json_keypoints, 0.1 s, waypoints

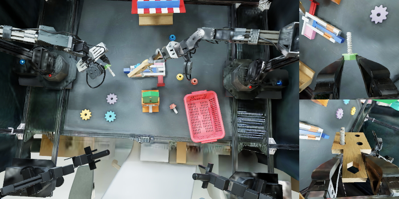R -3 -14 236, -31 78 -55, -48 37 79, 38. L 0 196 135, -5 -43 -90, -56 76 -33, 24. Camera -311 -21 1048, 18 1 -98, 6 -100 0
{"right": {"points": [34.3, -106.9, 301.7, 11.2, -24.4, 212.9, -16.8, -3.1, 258.7]}, "left": {"points": [6.6, 247.4, 243.3, -11.9, 212.4, 127.9, 12.9, 178.9, 142.5]}}

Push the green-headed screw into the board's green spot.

{"right": {"points": [34.6, -106.0, 303.1, 6.7, -20.0, 221.7, -12.9, -5.4, 253.8]}, "left": {"points": [11.3, 224.7, 303.5, 12.7, 151.1, 207.5, 24.4, 130.6, 228.6]}}
